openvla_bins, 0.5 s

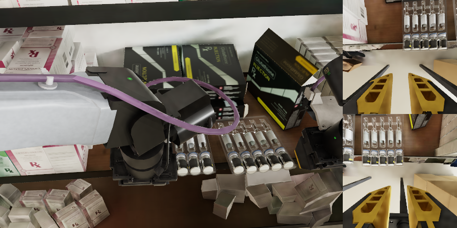R 267 84 542, -5 44 90, 99 -8 9, 26. L -49 107 523, -6 41 91, 100 -1 8, 26. Camera 569, 0 -71 -71

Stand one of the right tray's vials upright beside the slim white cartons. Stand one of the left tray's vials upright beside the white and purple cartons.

121 124 150 114 129 127 62 162 123 155 115 130 126 62
